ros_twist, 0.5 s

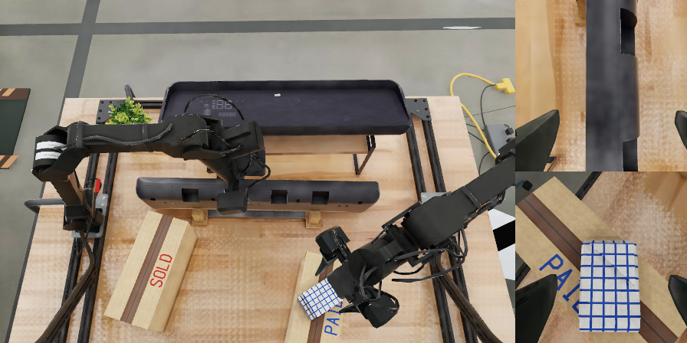R -201 -130 215, -29 50 -82, 86 52 2, 77. L 42 41 174, -2 -40 -92, -100 3 1, 81. Camera -305 13 1015, 41 0 -91, 0 -100 0

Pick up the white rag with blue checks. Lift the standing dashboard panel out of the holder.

right_twist: {linear: {x: -0.013, y: 0.025, z: -0.056}, angular: {x: -0.09, y: -0.05, z: 0.00}}
right_gripper: {position: 0.076}
left_twist: {linear: {x: -0.003, y: -0.022, z: -0.072}, angular: {x: 0.00, y: 0.00, z: 0.00}}
left_gripper: {position: 0.081}
